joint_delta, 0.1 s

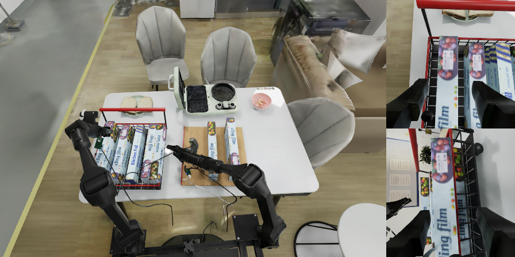R joints 41 122 -72 -30 -33 103, 390 132 120, 51 81 -28, -3 -31 -95, 61. L joints 30 111 -108 -20 65 38, 453 474 226, 52 -1 -85, -6 -100 -3, 57. Camera -118 30 1055, 57 -1 -82, -4 -100 -1

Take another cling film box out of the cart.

R500493500501496500499 L500500500500500500501
